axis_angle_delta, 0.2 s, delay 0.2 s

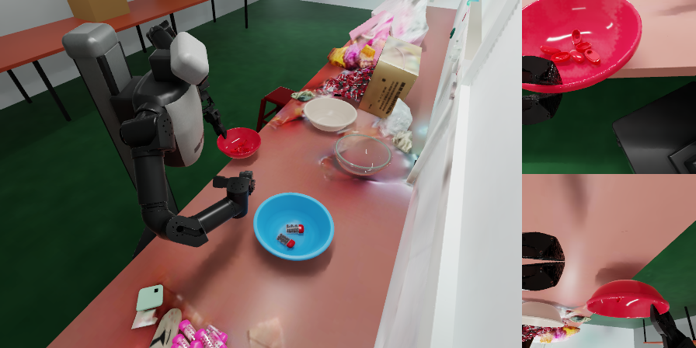R 285 40 101, 6 83 -56, 4 56 83, 0. L 107 368 76, 44 -26 -86, -75 42 -51, 7. Camera 386 -888 1030, -4 71 -70, 100 5 0

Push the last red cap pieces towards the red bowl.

right position: 0.0 0.0 0.0; rotation: -0.66 0.15 -0.73 0.1
left position: 12.4 1.0 -0.1; rotation: 0.06 -0.37 -0.93 1.9; gripper: 0.0
